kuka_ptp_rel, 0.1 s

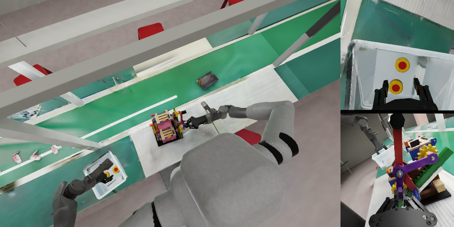R joints 30 54 -92 -78 76 -34 55, 264 -84 99, 14 99 -1, 89 -13 -44, 8. L joints -40 106 82 -108 -30 7 -42, 223 450 88, 11 -25 -96, -92 -38 -1, 57. Camera 129 95 1014, 26 -13 -96, -45 -89 0

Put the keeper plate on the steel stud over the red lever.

R: PTP_REL {A1 0.00, A2 0.04, A3 0.01, A4 -0.12, A5 -0.09, A6 0.03, A7 -0.25}
R: GRIP(20.0)
L: GRIP(57.0)
